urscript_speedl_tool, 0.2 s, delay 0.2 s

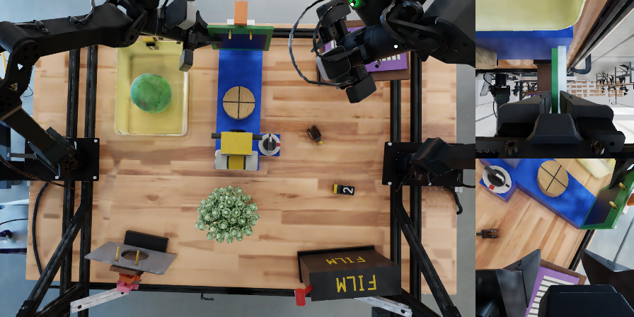R 164 527 218, -38 91 15, -46 -32 83, 48. L -63 627 317, 89 45 -3, 3 0 100, 7. Camera 737, -2 100 3, 100 2 0

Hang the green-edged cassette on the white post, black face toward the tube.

speedl(in_tool([0.000, 0.000, 0.000, 0.00, 0.00, 0.00]), a=5) # right
rq_move(101) # right
speedl(in_tool([0.001, -0.002, 0.001, 0.01, 0.00, -0.01]), a=5) # left
rq_move(255) # left
